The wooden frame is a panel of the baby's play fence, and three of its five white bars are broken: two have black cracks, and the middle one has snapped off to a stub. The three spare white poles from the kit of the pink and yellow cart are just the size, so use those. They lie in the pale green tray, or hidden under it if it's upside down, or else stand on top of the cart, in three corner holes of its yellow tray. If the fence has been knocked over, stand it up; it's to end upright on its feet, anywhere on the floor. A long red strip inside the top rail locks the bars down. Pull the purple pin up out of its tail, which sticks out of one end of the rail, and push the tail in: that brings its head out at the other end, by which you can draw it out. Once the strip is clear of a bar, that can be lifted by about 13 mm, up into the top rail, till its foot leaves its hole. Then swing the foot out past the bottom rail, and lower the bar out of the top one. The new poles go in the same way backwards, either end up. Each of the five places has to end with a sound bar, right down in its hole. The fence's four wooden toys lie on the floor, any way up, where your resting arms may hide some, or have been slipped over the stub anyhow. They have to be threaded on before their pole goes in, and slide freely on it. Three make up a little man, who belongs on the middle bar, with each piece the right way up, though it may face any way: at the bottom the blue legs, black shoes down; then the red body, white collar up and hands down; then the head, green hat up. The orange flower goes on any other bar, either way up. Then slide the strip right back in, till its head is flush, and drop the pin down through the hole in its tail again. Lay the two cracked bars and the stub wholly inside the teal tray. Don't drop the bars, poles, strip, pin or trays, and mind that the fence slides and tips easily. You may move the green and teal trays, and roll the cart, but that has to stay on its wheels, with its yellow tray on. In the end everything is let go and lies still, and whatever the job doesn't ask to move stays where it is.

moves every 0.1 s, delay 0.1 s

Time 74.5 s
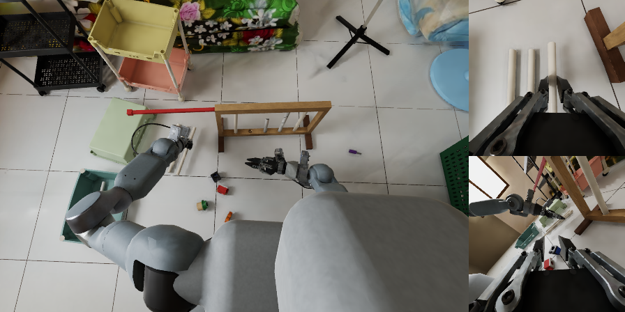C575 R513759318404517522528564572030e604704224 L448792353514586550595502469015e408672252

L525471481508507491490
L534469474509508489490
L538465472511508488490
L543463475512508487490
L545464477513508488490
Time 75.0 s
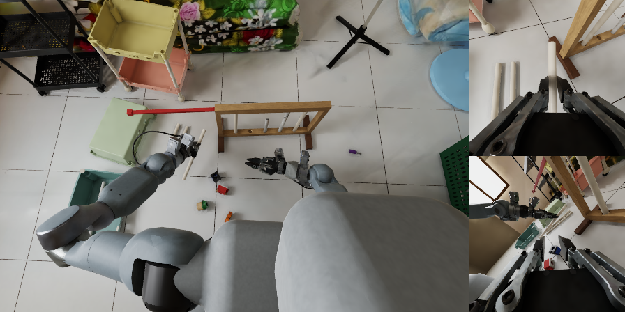C575 R513759318404517522528564572030e604704224 L462776343535572560590492457015e399662243

L546464483514507489490
L548464486514506489490
L549466491514504489490
L551467493515503489490e510519486
L545474496513502491490e513523487
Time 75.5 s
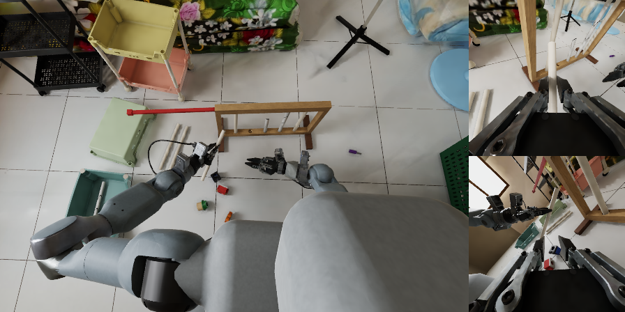C575 R513759318404517522528564572030e604704224 L487758337554545571583488445015e398661237

L533481500510501493490
L524484503508500494490
L519489503507500495490
L511495501504500498490
L509496501503500498490
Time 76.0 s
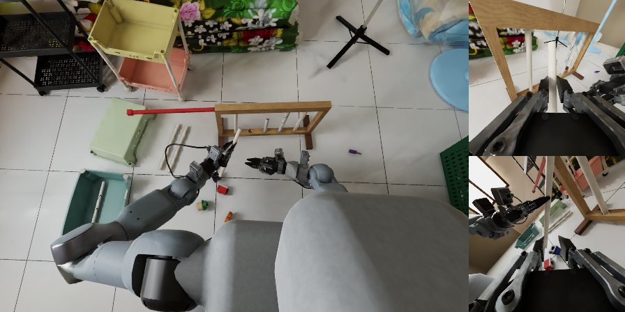C575 R513759318404517522528564572030e604704224 L502750336560527575580487441015e404670233

L510494502504500498490
L511495502503500498490
L507496502502500498490
L506496503503500499490
L506496503503500499490
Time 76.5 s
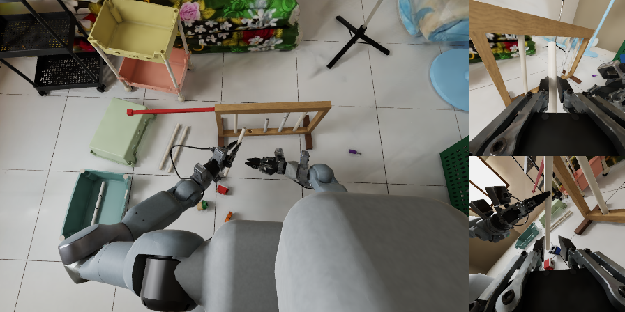C575 R513759318404517522528564572030e604704224 L507748336561521576579487440015e406673233

L506496503502500498490
L505496503502500499490
L504496502
L502497502e503504497
L501498502e503504497
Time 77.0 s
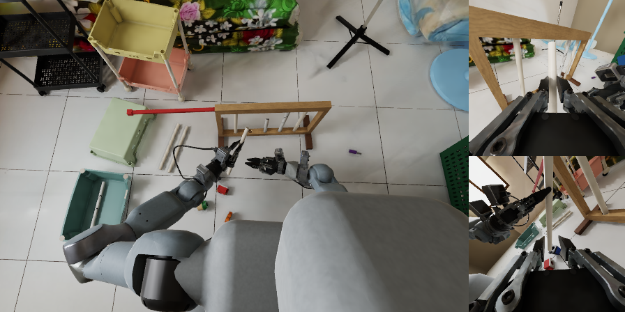C575 R513759318404517522528564572030e604704224 L510747336561518577579488440015e407675232

L500499502
L499499502
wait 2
R491502502
R482503504
R477503504
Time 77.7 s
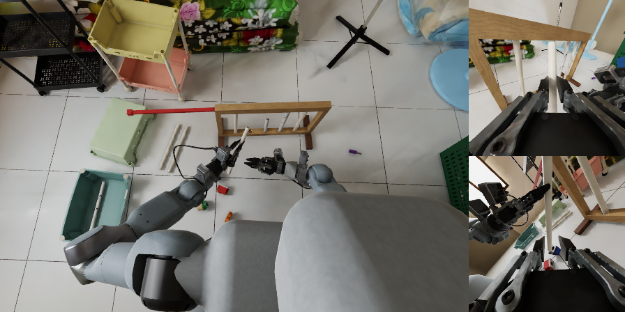C575 R511760319404518523529564571030e603704225 L510746336561518577579488440015e408676232

R480503504
R484503503e499500512
R490502502e505499511
R493503500
R494503501
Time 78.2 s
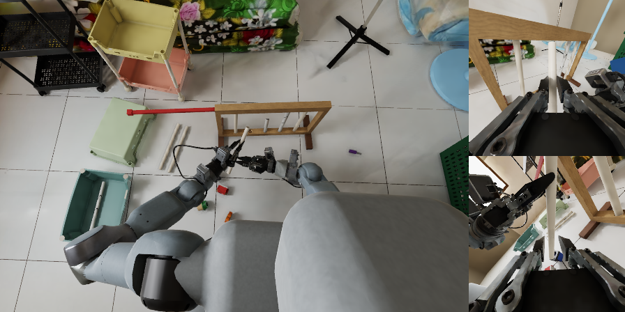C575 R503761321404517523528564571030e600705228 L510746337561518577579488440015e408676232

R492501502
R491501501
R492501501e503499510
R493502501e505498511
R497502500
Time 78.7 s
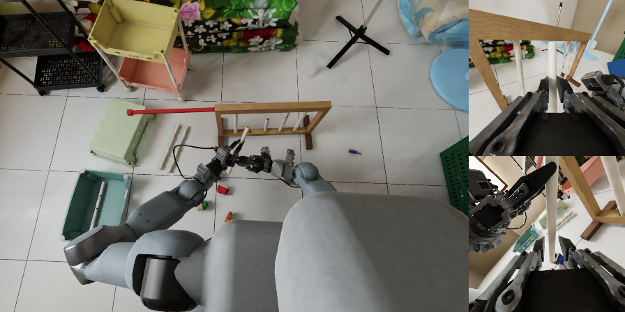C575 R499761321404517523528564571030e600705230 L510746337561518577579488440015e408676232

R499502500500499500470
R501501500500499500470
R500500500500499500481
R500500500500499500486
R500500500500500500486
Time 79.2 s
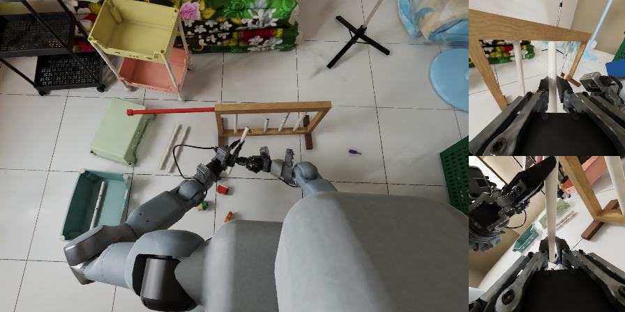C575 R499762321404517522528564571014e600704232 L510746337561518577579488440015e408676232

R500500500500500500487
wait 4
L500500500501500499520
L500500500501500499520
L501501500500500500517
L502500499500500500506
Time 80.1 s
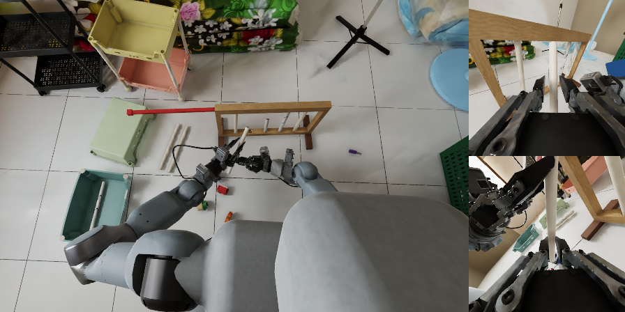C575 R499762321404517522527564571015e600704232 L509746337561517577579488440031e408676232

L502500499
hold
hold
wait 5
L493498491
L486495483
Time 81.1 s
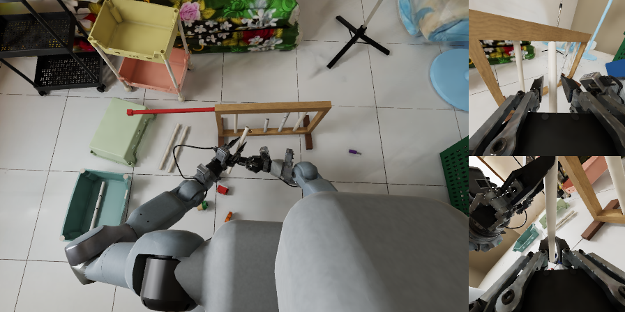C575 R499762321404517522527564571015e600704232 L510746336561517577579488440034e408675231

R503503505501503497490 L483496482
R506507510503506494490 L486494486
R508509512504509491490e510498487 L487492490
R509510513505511489490e511498484 L486490493500500499500e493488490
R507506509506510488490 L484485500501500498500e493488491
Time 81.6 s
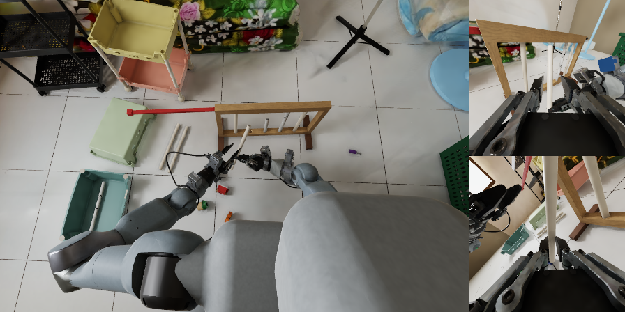C575 R502766327409526533542557570015e602704229 L503743329562517577579488439034e402668228

R505503506506510488490 L482481506502500498500
R506499506507510488490 L483483512503500500500
R507497506508510488490 L486488514502500502500
R510498512508510489490 L489495517502499504500
R511500517508510490490e501499495 L490498521502498505500e503505498
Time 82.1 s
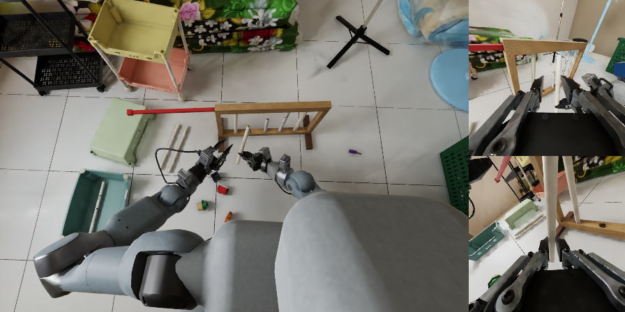C575 R507769332426541553567536566015e603704219 L495737333561515577579489439034e399663227

R513504524509511491490e498501502 L490501522502497505500e505507497
R514507526509511491490 L490501520502497505500
R509507516504507495490 L493501513501499504500
R506507514503505497490 L494498510
R510507518504507495490 L494498508500499501500
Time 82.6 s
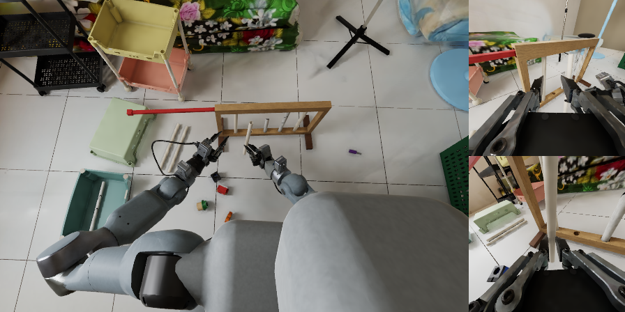C575 R513772342442543570581517556015e601704219 L492737341558517580581497442034e400665228

R510507518504507495490e498501513 L493499509
R507506515503505497490e502500514 L495498507
R504505509502502498490 L496498505501499501500
R504505506502502498490 L495499505e501502497
R503504507502503498490 L496499505
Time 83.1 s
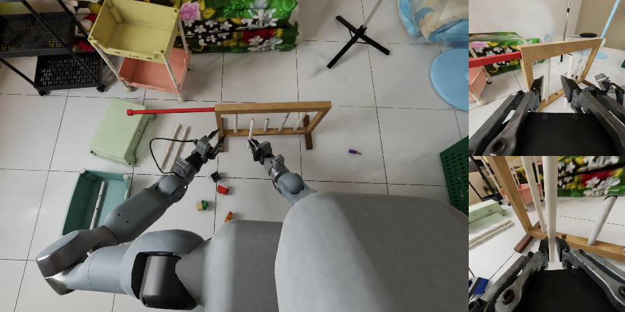C575 R517774349452542577586509550015e599705224 L490737343557517581582498443034e400665228

R502503507501503499490 L496500505
R502502507501502499490e504499511 L496500504500499501500
R504502507502502498490e506499512 L496499505
R504503507502501498490 L497498505
R502504504501502499490 L497498505
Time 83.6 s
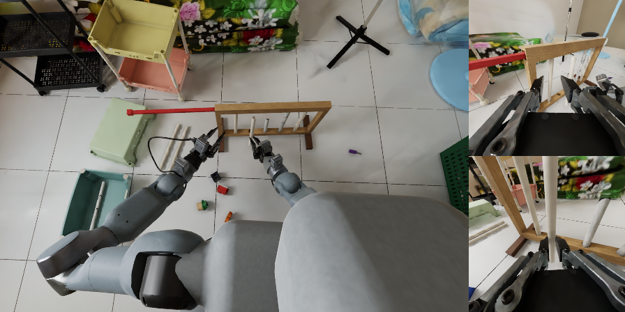C575 R519776353456541580589505546015e599705227 L488737345556517581583499444034e401666228

R501502503 L497499504
Re502499504 L498500503
Re504499504 L498500502
L499500502
L499500501
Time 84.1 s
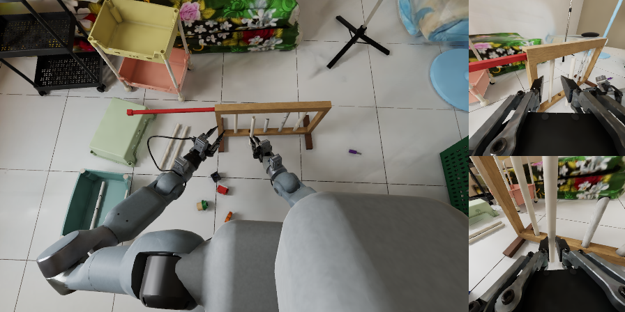C575 R519776354458541581589504545015e599705229 L488736346556517581583499444034e401666228

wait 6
R500499506
R500498513
R500498511
R499497510
R499499509e504498513
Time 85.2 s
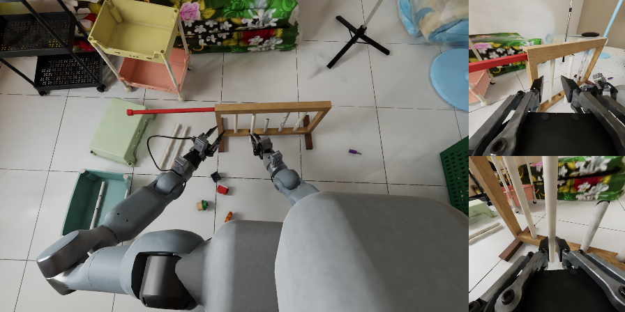C575 R519776357458541581589504545015e599705231 L488736346556517581583499444034e401666228

R499497511501500500490e505498515
R499497507
hold
hold
R500498500
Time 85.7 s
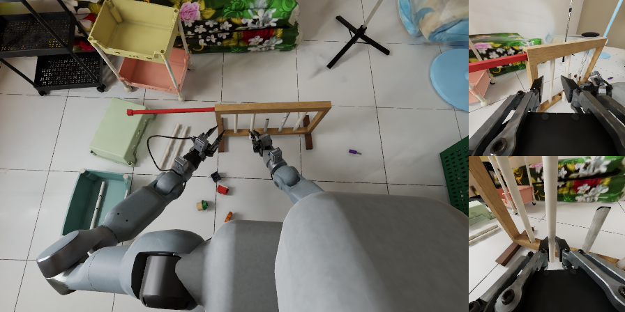C575 R519775360458540581589504545015e600704235 L488736346556517581583499444034e401666228

R500495500
R499491500
R498490500e509497504
R498493500e507498504
R498494502
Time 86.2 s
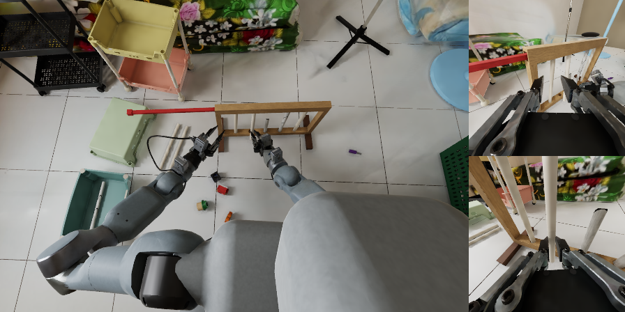C575 R520774360458541581590504544015e602704235 L488736346556517581583499444034e401666228

R497494502
R497494503
R498494503
R498494502
R498494502
R498494502
R499497502
R499497502
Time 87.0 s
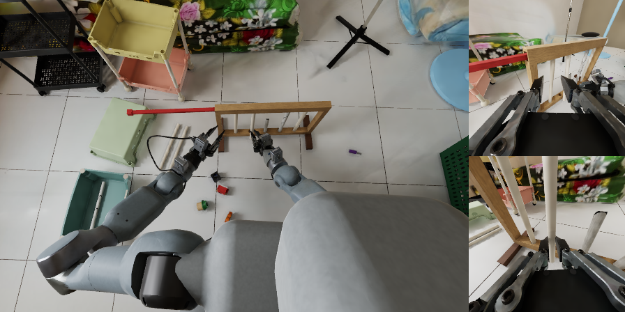C575 R519773360458541581589504545015e603703236 L488736346556517581583499444034e401666228

R499498501
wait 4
R499494501
R499489501
R500487501500500501490
R500488500
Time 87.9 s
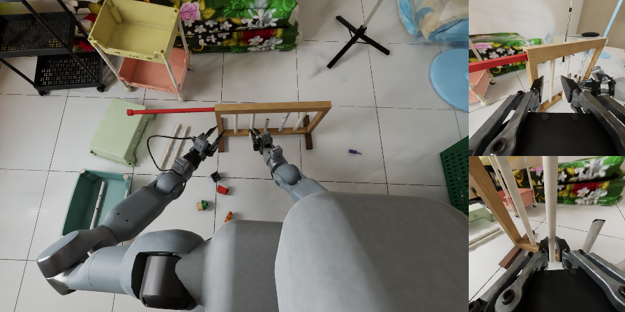C575 R519770361458540581589504545015e603703236 L488736346556517581583499444034e401666228

R500494502502500501490
R501499506505500500490
R501501509507500500490e499499511
R500500510507500500490e498499514
R500504506504500499490
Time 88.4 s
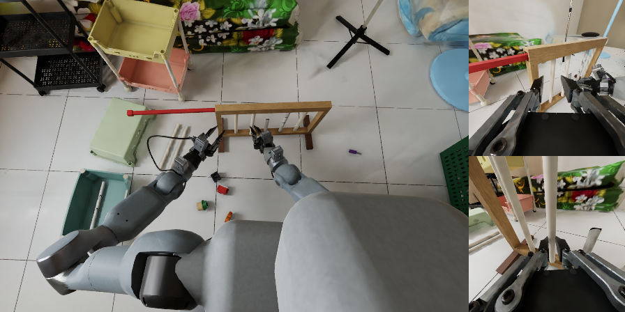C575 R519767363457534584589501545015e604703237 L488736346556517581583499444034e401666228

R500507503
R499507501
R499506501500499500490
R498505501501499501490
R499505502
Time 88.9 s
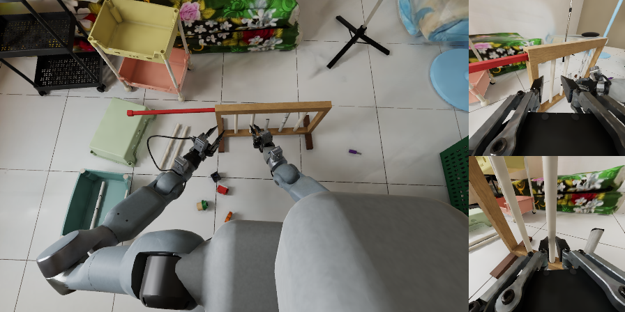C575 R519769365457531585589500545015e602703240 L488736346556517581583499444034e401666228

R500506499e503498507
R501504498499500499490e507497507
R502504496498499498490
R502504496
R500503499
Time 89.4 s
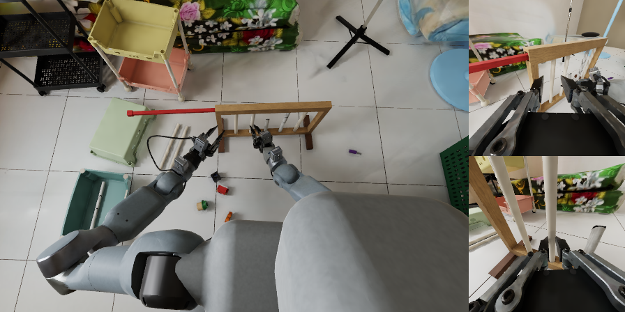C575 R519770365457531585589500545015e603702242 L488736346556517581583499444034e401666228

R499503501501500500490
R499503501
R499503500
R500502500
hold
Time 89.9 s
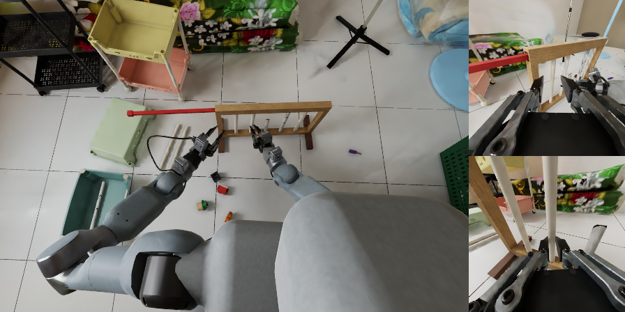C575 R519770365457531585589500545015e603702242 L488736346556517581583499444034e401666228

hold
R499501500500500500514
R499501500500500500510
R500501500500500500508
hold
R500502499
hold
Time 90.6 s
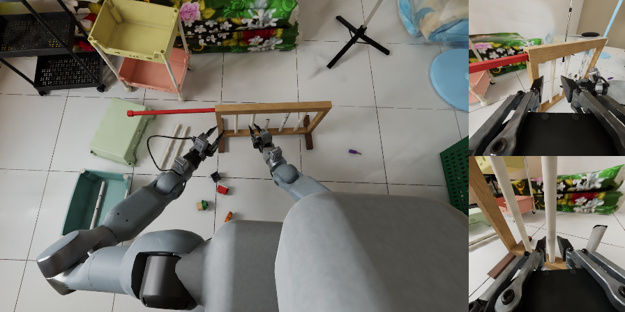C575 R519771365457530585589500545023e603702242 L488736346556517581583499444034e401667228

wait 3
L513503502500498500500
L525506504500496500500
R504497491 L537508503500495498500
R509494482 L538509504501494498500
R509495480 L532507504501495499500
R510494479 L530509504501496499500
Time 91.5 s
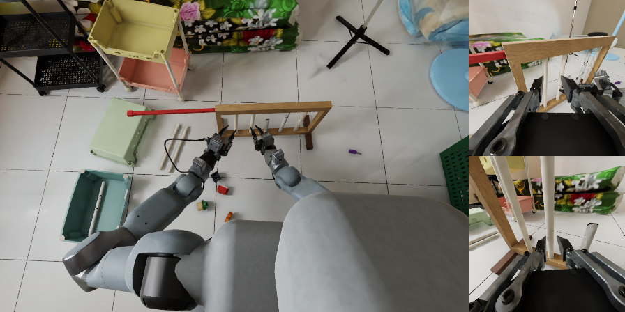C575 R521770362458531585590499544023e606702239 L501740348549517586587499451034e410678227

R512492477500498500500 L531510505502495499500
R513495479e522493487 L529511502501496499500
R519497482499497500511 L528511502501496500500e531524496
R525496482499495500511 L529511505503495500500e535525497
R527499485500495500507 L527510504502496499500
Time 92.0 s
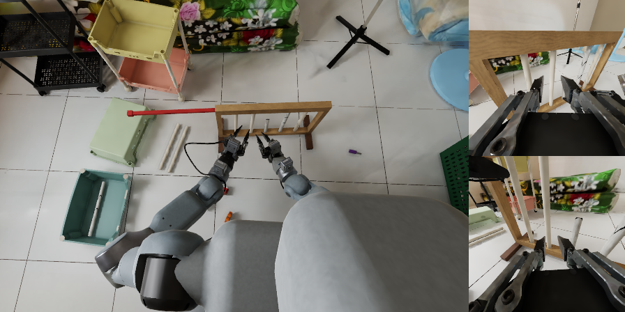C575 R529767352454531583588500548029e617699233 L515745350542513590591501458034e424690227

R527498485500495500500 L524510503501497500500
R529498484499495500500 L524509504502497500500
R534499483499495499500 L528510502502498499500
R533498483500494499500 L527511502502498499500
R533498483500494500500 L526510502502498499500
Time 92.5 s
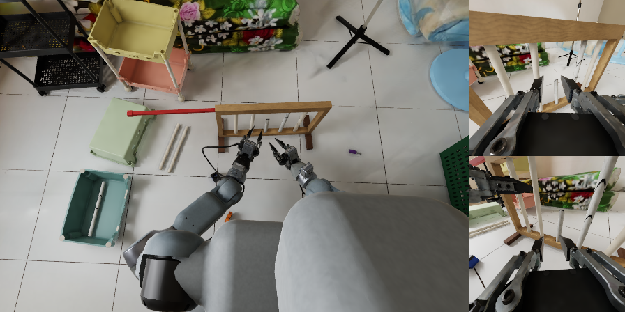C575 R543767343447532578582499557033e630691228 L527750352537510592593501463034e438699228

R533499484499495500500 L526509502502498499500
R533499483499495499500e519484488 L524509502
R533498483500494499500e518484488 L524508501502499499500
R533498483500494499500 L523507501
R535500484499495499500 L522508501501500500500
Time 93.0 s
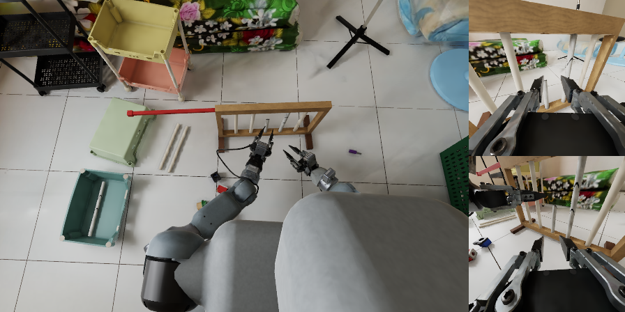C575 R559766334438533571575499566033e641682224 L539754353534506594594501465034e450703231

R532501485499496499500 L518505501
R527502488499496499500 L515504501502500499500
R522502490499497499500 L513503500e508502512
R516501495 L509503500e502500512
R513500495500499500500e501498493 L509501500
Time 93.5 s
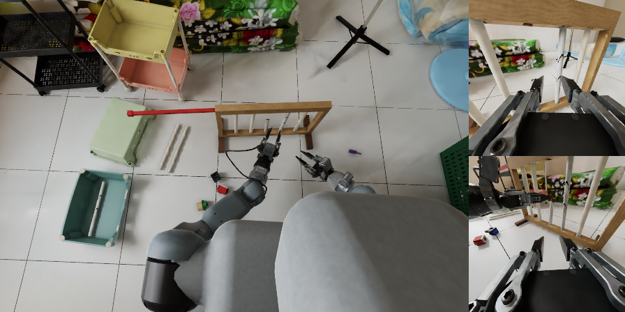C575 R571766328434534566571499571033e647676222 L547757353534504594594501466034e457705234

R511500494500498500500e500499492 L508502500
R513501496 L509501500
R510500496500499500500 L509500500
R510500496 L507500500e501500511
R510501497500499499500 L507500500e500499513
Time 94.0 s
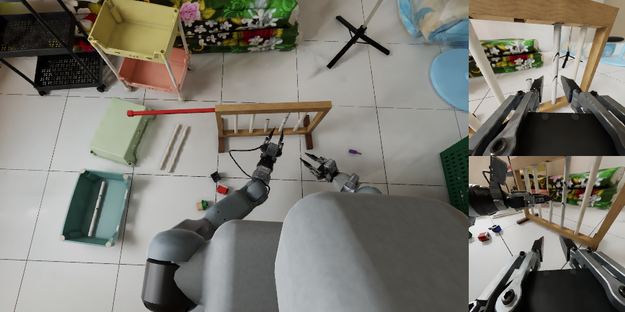C575 R575766325432534565569500573033e648675220 L550758354534504594594501466034e459705237

R509500497 L508499500502501499500
R509500497e499500494 L506500499
R506500498e498501494 L504501499
R503501500 L503499499
L502498500
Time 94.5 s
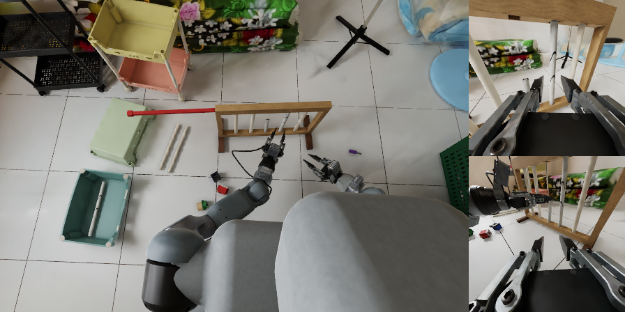C575 R578766324431534564568499573033e648674219 L551758354535503594594501465034e460705240

L502498500
L502498500
L502499499
L502499499
L501499499
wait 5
L505500508
L508501516
L509500521
L506501520
L505502516e506498518
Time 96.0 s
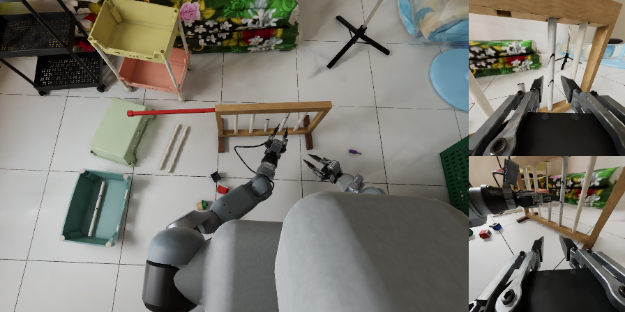C575 R578766324431535564568499573033e648674219 L555758359535502594594501465034e464706244

L503502511e501498516
L504501508
L502502507
L503501508
L504500508
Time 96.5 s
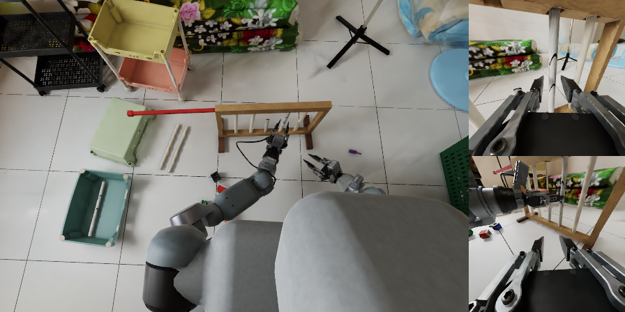C575 R578766324431535564568499573033e648674219 L557759364535503594594501465034e466705250

L503500508e501497513
L502501508e500497514
L502500505500500501467
L499501502500500501467
L500501500500500500477
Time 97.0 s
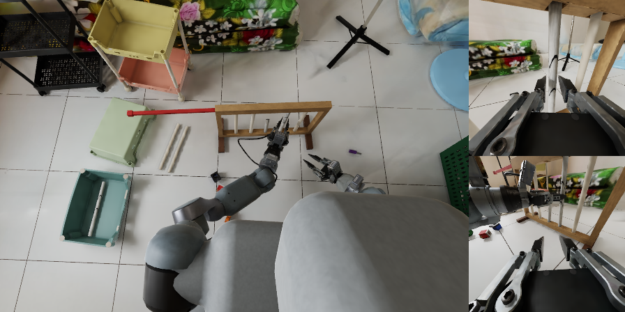C575 R578766324431535564568499573033e648674219 L558759367534503594594501466020e467704254

L500500500500500500486
L500500501500500500486
L500500501499500500486
L500501500
L500500500
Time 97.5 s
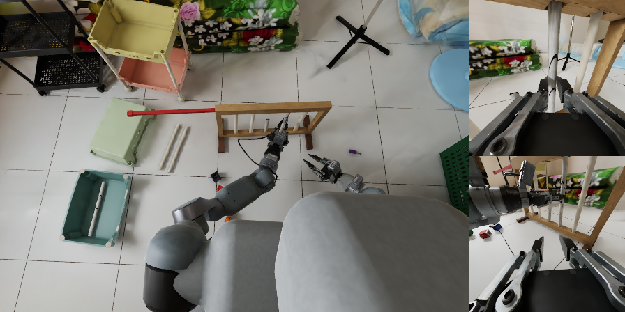C575 R578766324431535564568499573033e648674219 L558759367534503594594501466016e467704254

hold
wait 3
L500497500
L500494500
L500491500
L500490500
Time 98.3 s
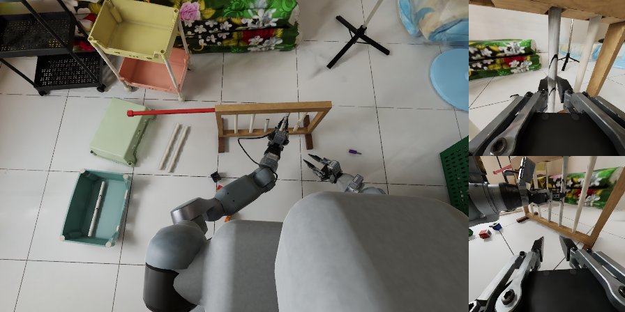C575 R578766324431535564568499573033e648674219 L558757367535503594594501465016e466704254

L499494500
L499498500e497498505
L499500498497500500490e492498504
L500499496494500500490
L501496495493500500490
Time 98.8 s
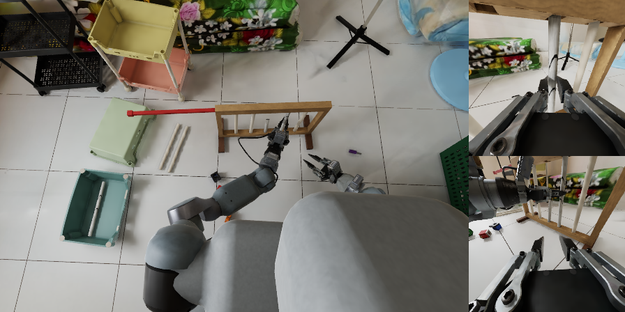C575 R578766324431535564568499573033e648674219 L558756366535507594594500465016e463704254

L501497493493500499490
L500505495496500499490
L500514497e503499505
L499521497e507499507
L500521498
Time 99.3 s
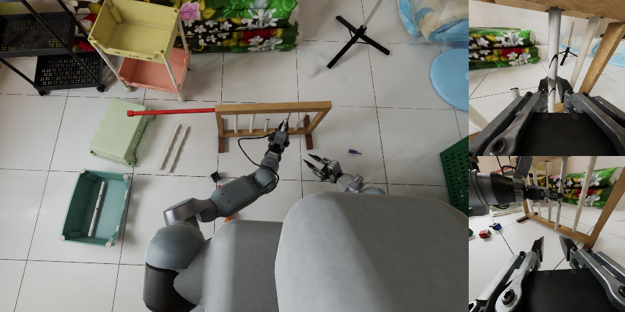C575 R578766324431535564568499573033e648674219 L558759363535514593594496465016e461703253

L500514499
L500508499
L500502494
L502500488
L502500475e492500493
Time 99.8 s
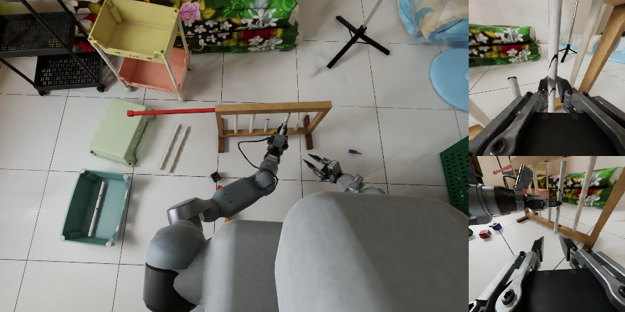C575 R578766324431535564568499573033e648674219 L558764361534514593594497466016e462704253

L501500466e489501489
L502501472
L494499477498499501490
L483496479497496503490
L475495479495495504490
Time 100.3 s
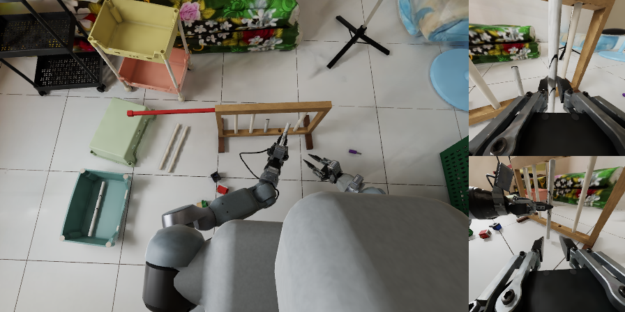C575 R578766324431535564568499573033e648674219 L555764349532516593595498467016e457704248

L472494482493495504490
L469493487494494504490
L469491488494494504490
L468493486493494504490
L466492487494494504490
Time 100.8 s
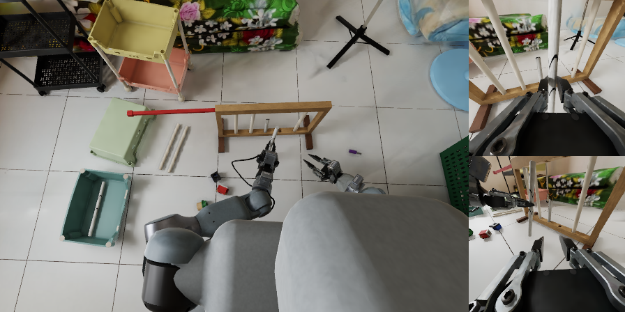C575 R578766324431535564568499573033e648674219 L540763340521530593597504477016e445701241

L478494491496496503490
L478494491496495503490
L471494488494494504490
L465495486493494505490
L476494491496496504490e491496486
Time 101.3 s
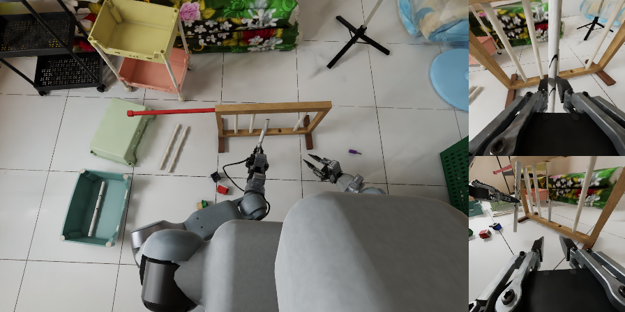C575 R578766324431535564568499573033e648674219 L525760334510540591598510485016e437698236

L477494491496495503490e493496485
L470495488494494504490
L465494487494494505490
L477494492496495504490
L477495491495495504490
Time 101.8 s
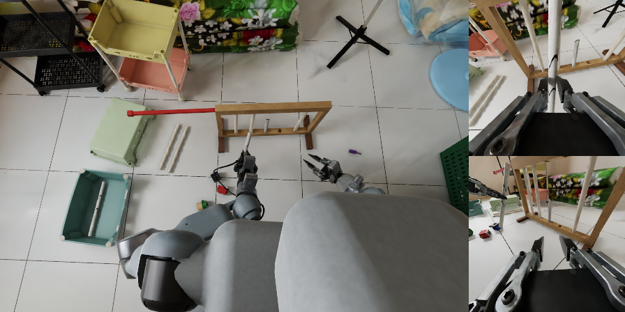C575 R578766324431535564568499573033e648674219 L511758328498549587598517493016e431695230

L471495489494495504490
L465494488494494505490
L476495491496495504490e496496485
L477495491496496503490e498497482
L470497488494495504490
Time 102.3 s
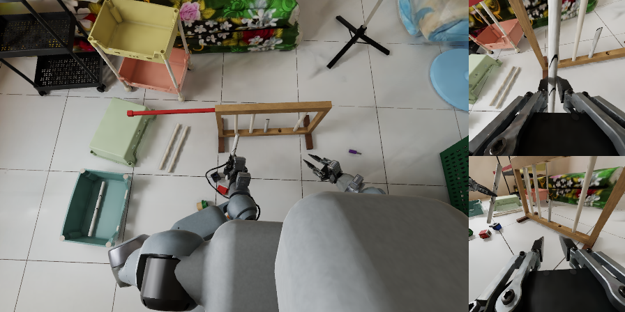C575 R578766324431535564568499573033e648674219 L498756323487557581597524499016e427692225

L464496487494494505490
L475495492496495504490
L475496491496496504490e498496486
L470497489495495504490e496494483
L465497486494494505490
